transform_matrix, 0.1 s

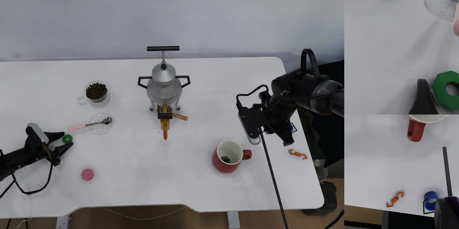R 305 -276 216, 9 -14 -99, 97 25 5, 11. L 381 348 10, 59 -65 -48, -74 -68 1, 44. Camera -1 0 850, 49 -2 -87, -4 -100 1
right matrix: -0.239 0.967 0.085 0.305 0.959 0.249 -0.136 -0.276 -0.153 0.049 -0.987 0.216; gripper: 0.011
left matrix: 0.331 -0.737 0.589 0.381 -0.344 -0.676 -0.652 0.348 0.878 0.013 -0.478 0.010; gripper: 0.044

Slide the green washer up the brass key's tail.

right gripper: 0.000
left matrix: 0.331 -0.736 0.590 0.383 -0.353 -0.677 -0.646 0.347 0.875 0.006 -0.484 0.008; gripper: 0.045
